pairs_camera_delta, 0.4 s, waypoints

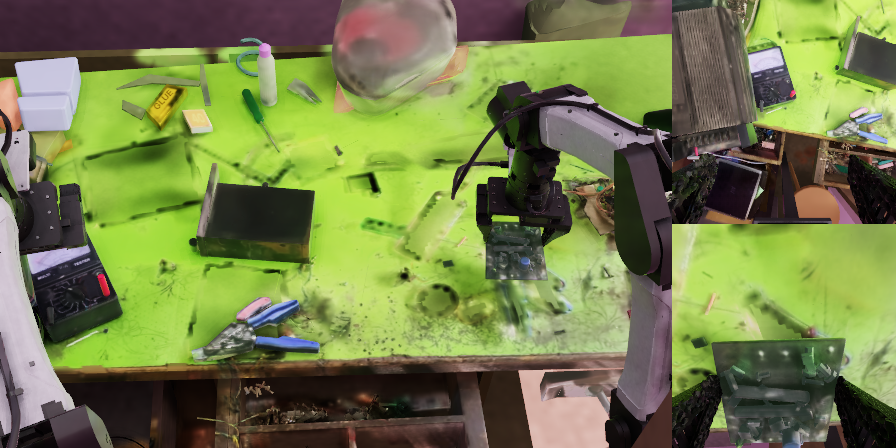R 261 17 1216, 0 63 78, 100 7 -6, 82. L -335 13 916, -7 19 98, 98 -17 10, 94. Camera 1040, 0 -62 -78

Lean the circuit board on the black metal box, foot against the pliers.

R: position x=-158 y=-10 z=-18 rotation rx=+17.0 ry=+2.8 rz=+0.4 grip=-11 | L: position x=+0 y=+0 z=+0
